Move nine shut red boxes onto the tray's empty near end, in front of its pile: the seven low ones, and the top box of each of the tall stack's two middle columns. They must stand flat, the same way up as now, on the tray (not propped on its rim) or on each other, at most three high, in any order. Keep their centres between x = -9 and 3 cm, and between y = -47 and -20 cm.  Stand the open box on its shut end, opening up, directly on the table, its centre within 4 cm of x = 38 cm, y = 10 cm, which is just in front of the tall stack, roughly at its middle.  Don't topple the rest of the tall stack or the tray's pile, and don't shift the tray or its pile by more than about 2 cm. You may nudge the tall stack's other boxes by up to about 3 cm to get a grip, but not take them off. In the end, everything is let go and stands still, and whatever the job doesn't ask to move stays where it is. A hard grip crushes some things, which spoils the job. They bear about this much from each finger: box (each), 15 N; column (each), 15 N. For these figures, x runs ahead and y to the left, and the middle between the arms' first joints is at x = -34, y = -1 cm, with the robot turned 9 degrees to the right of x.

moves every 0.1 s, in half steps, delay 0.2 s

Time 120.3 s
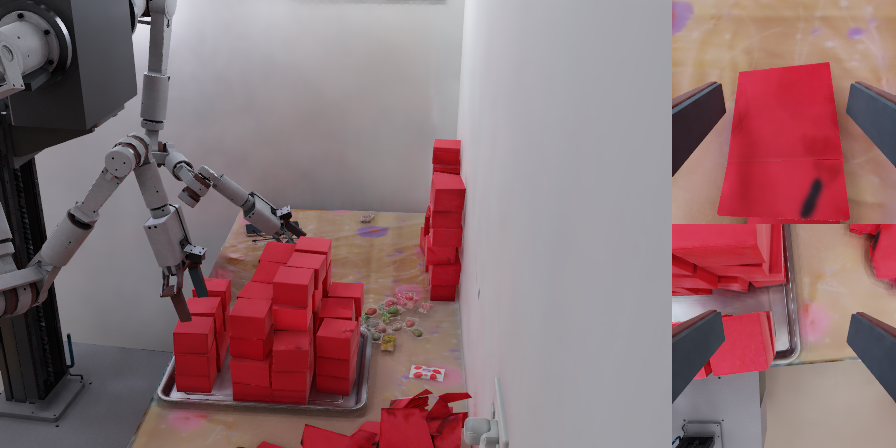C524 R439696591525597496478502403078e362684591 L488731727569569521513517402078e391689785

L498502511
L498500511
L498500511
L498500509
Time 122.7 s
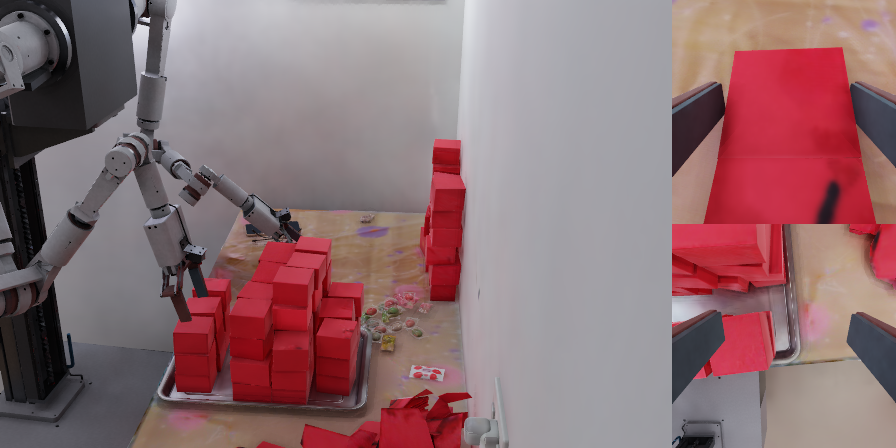C524 R439696591525597496478502403078e362684591 L487735731570570513513506401078e385690794

Le491500496
hold
hold
hold
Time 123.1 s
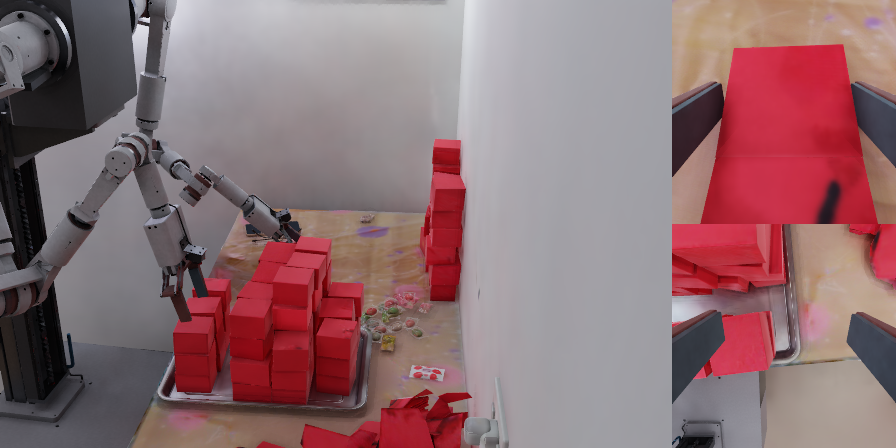C524 R439696591525597496478502403078e362684591 L487736732569571514514506401078e384690794

L500510500
L500518500
L500520500
L500520500
L500512500500500500495
L500504500500500500495
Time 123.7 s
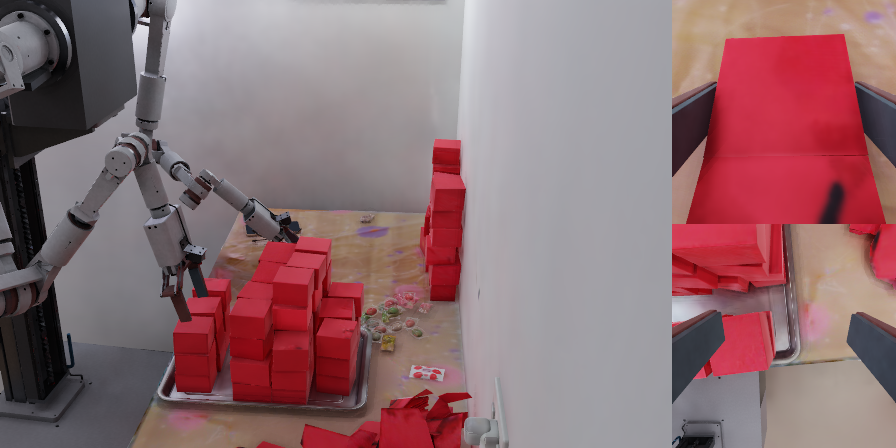C524 R439696591525597496478502403078e362684591 L487738731570571513513505401078e384690794

L500500500500500500495
L500500500498500500495
L500500500500500500495
L500500500500500500495
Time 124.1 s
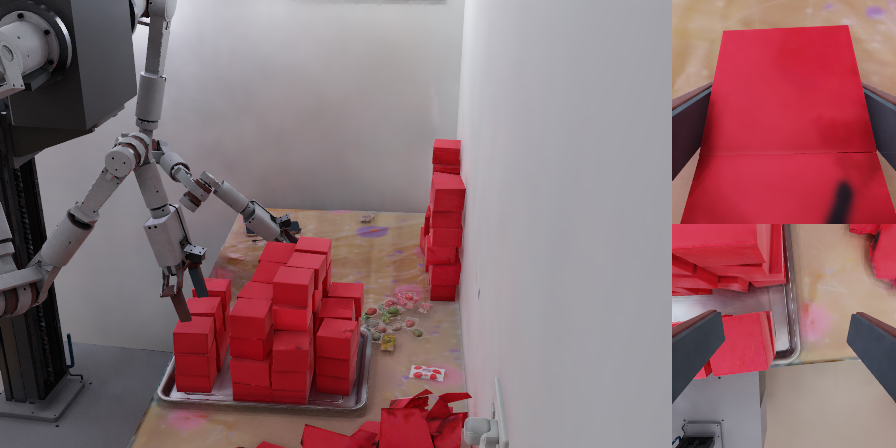C524 R439696591525597496478502403078e362684591 L487739731570571513513505401075e384690794

L501480496500500500507
L501460494
L503428483
L503402473
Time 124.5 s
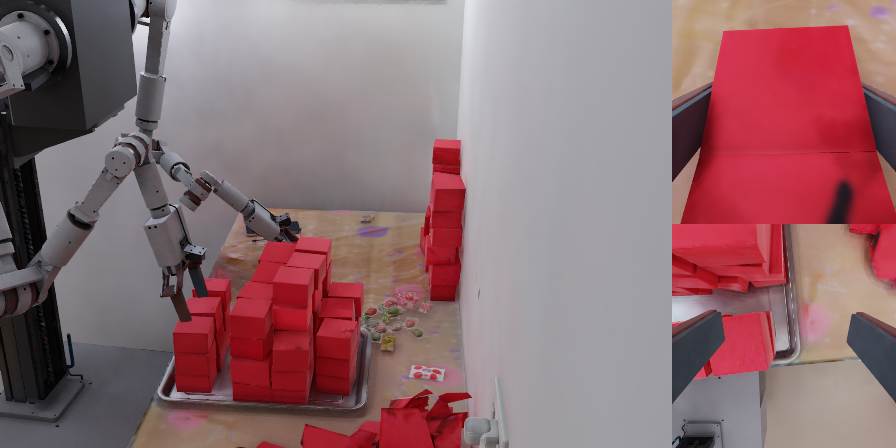C524 R439696591525597496478502403078e362684591 L487738732569571514514506401075e384690793

L504438479
L502484491
hold
hold
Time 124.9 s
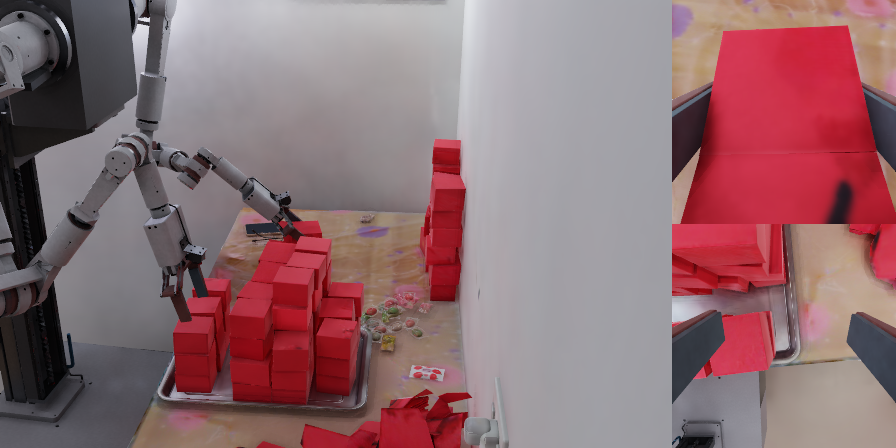C524 R439696591525597496478502403078e362684591 L488723727570570513513505401075e386689788

hold
L507502503494494501500e504500497
L527504511483482505500e515498491
L549506519467468511500e529496484
L567502521451454512500e542492477
L577494517440442514500e551488471
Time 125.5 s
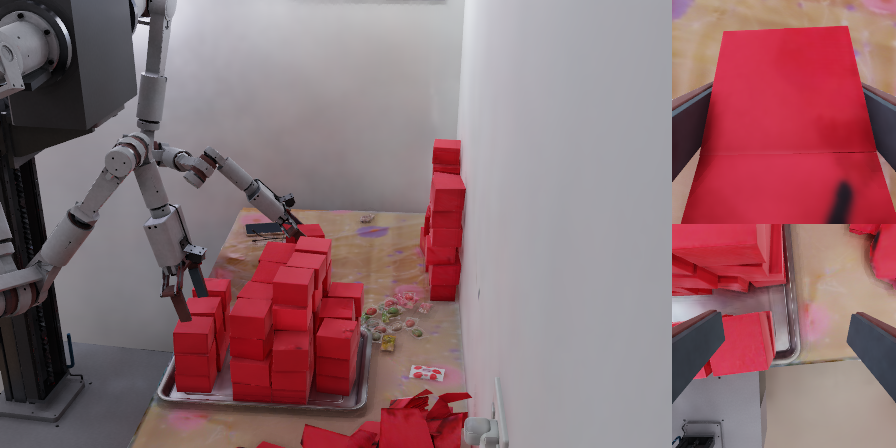C524 R439696591525597496478502403078e362684591 L490726730565575513523497403075e388689787

L582482510432436518500e558484466
L580470500428436518500e560480464
L576456491428438516500e556478464
L570446484432444516500e551478467
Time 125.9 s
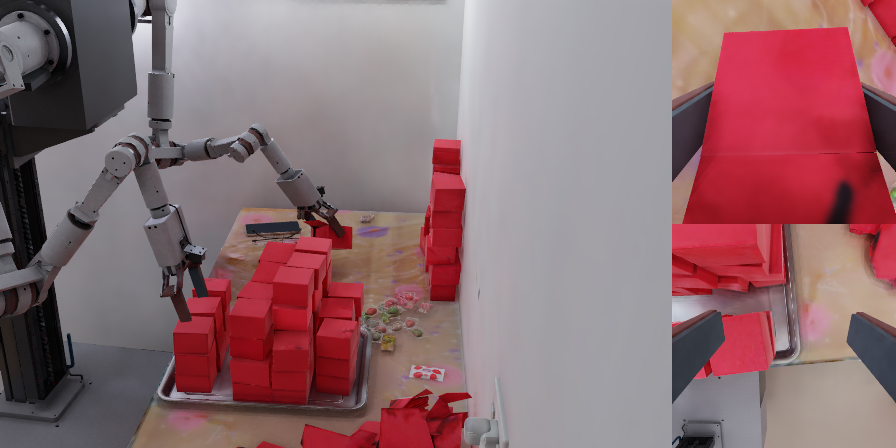C524 R439696591525597496478502403078e362684591 L505725732552586501563463432075e398687781

L559444480440454514500e545478471
L544450483453466511500e532482477
L527468491473480507500e520488486
L511486496490492502500e509496494
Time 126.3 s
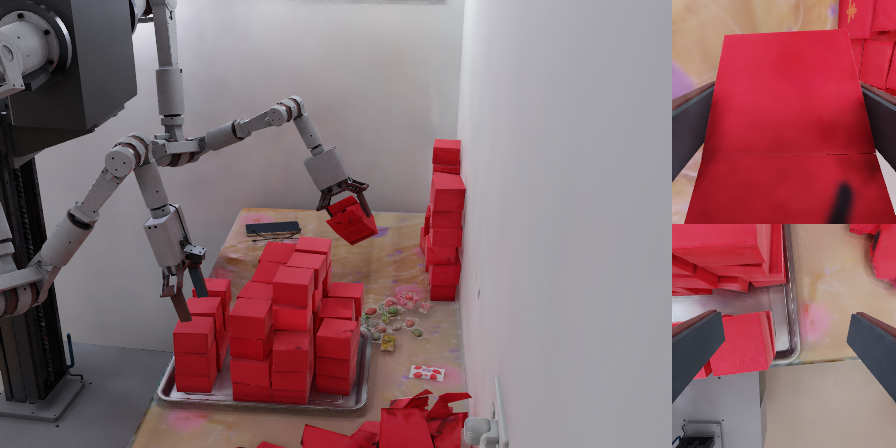C524 R439696591525597496478502403078e362684591 L518714728545587478586451483075e408683775

L504496499
hold
hold
hold
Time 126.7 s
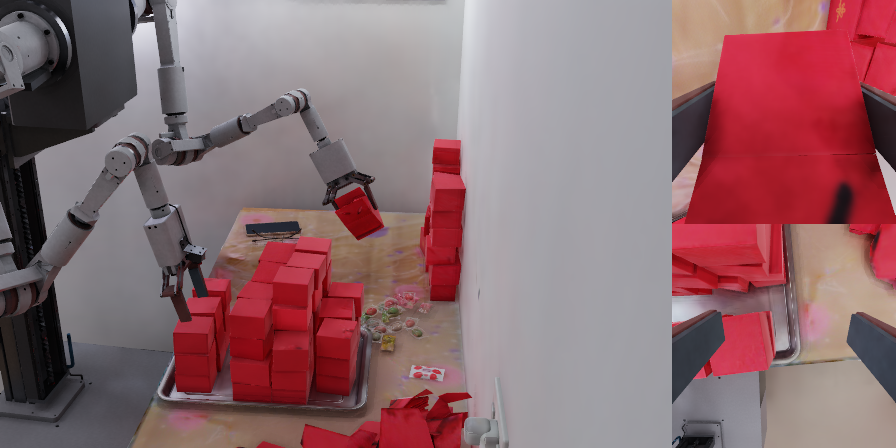C524 R439696591525597496478502403078e362684591 L521711727545585474587452493075e410681773

L510512498493494504500e502498502
L538540495472476512500e513496502
L567568497447452523500e523492504
L584578504433436532500e529488502
L587574515427430533500e531486502
L578554523434436529500e525488501
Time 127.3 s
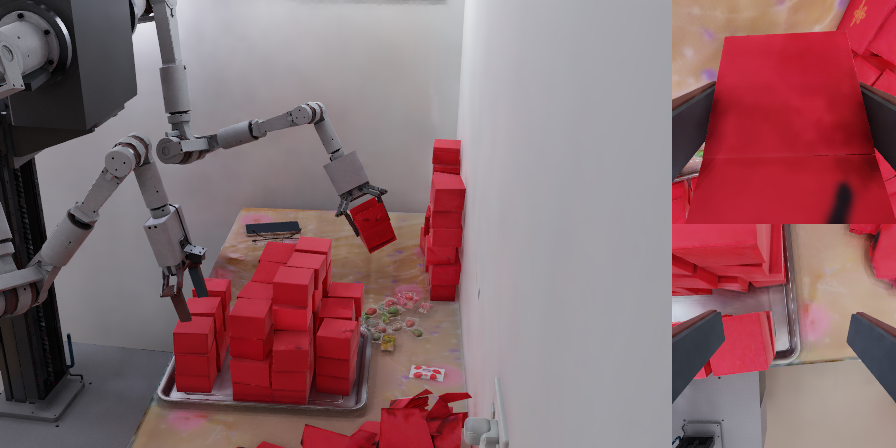C524 R439696591525597496478502403078e362684591 L530721725543581460590466528075e413680773

L549534523457456521500e516492501
L520512510483482507500e506496499
L502504502
hold
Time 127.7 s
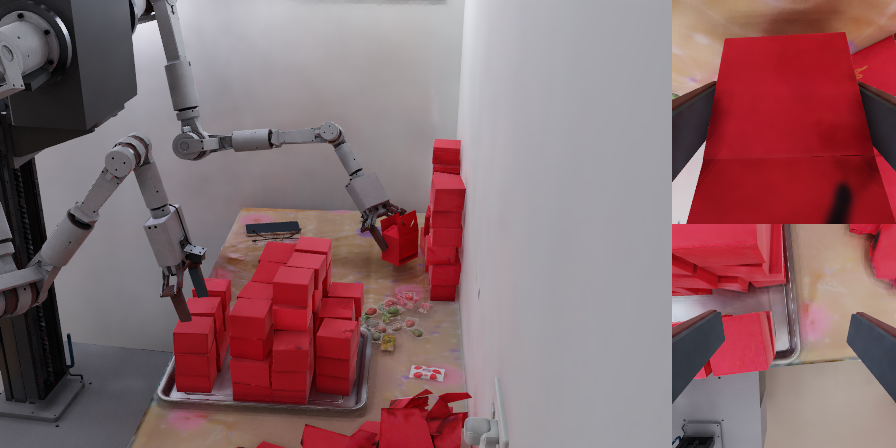C524 R439696591525597496478502403078e362684591 L543731728547571448574500567075e417678774

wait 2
L500512500
L500524500
L500528500e502512542
L500528502e502514553
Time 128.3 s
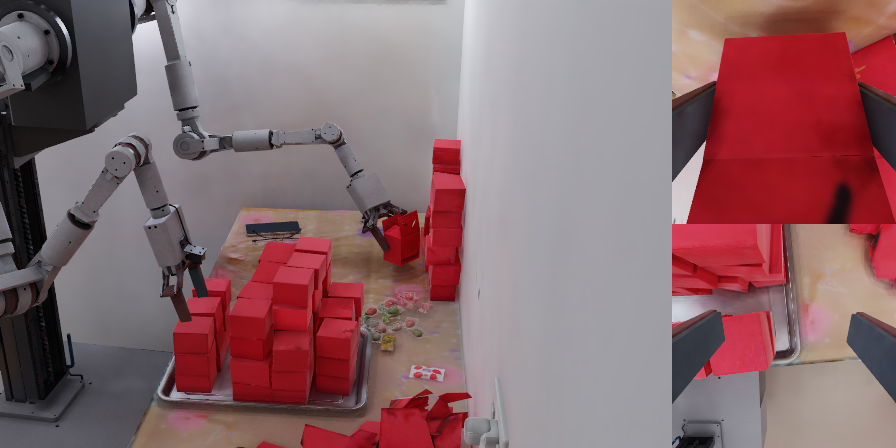C524 R439696591525597496478502403078e362684591 L544732728548570447573501568075e418679775

L496522503
L498516502
L500516500e504506530
L500508500500500500514e504506528
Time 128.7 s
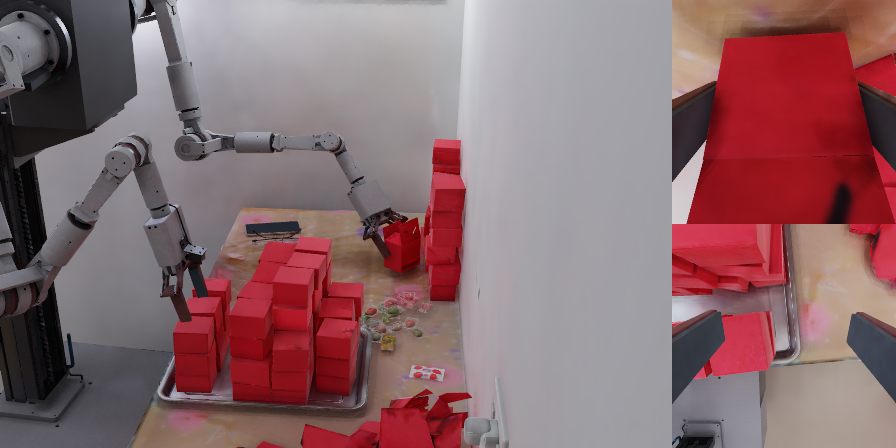C524 R439696591525597496478502403078e362684591 L545736729548570448573500568075e418680781

L499506504
hold
hold
hold
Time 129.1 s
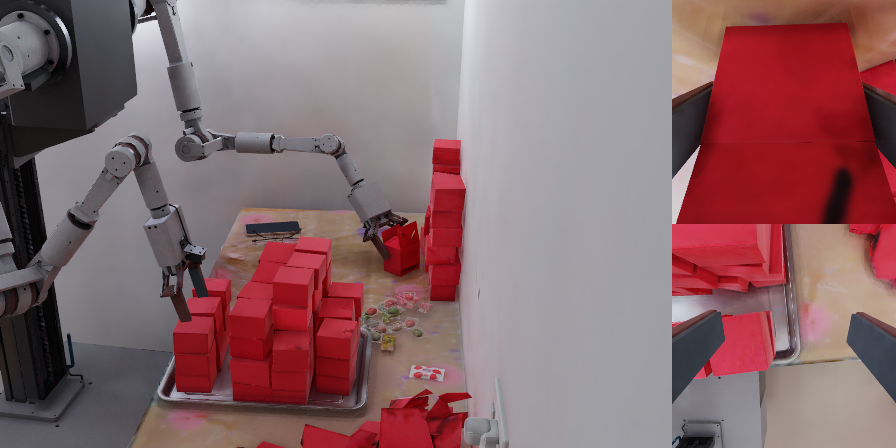C524 R439696591525597496478502403078e362684591 L545738729548570448573500568077e419681784

hold
L493498507
L487496515
L482498520
L480498520e483512536
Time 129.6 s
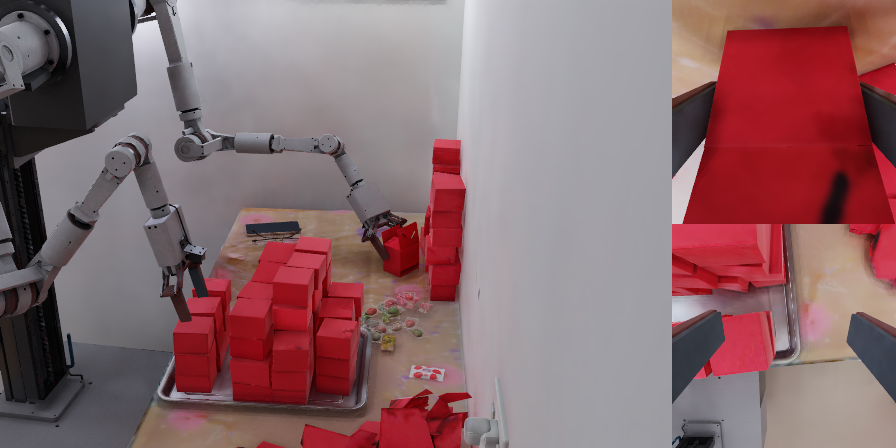C524 R439696591525597496478502403078e362684591 L544738729548570447573501568077e418681785

L485500515e489510537
L485502517
L484498520
L483500518
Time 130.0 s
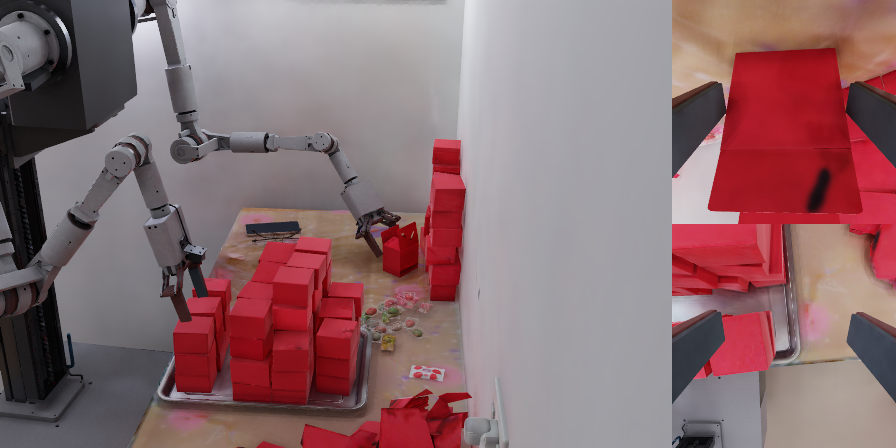C524 R439696591525597496478502403078e362684591 L540737733548570447573501568077e414683790

L483498518
L482494520
L487494517
L485476517
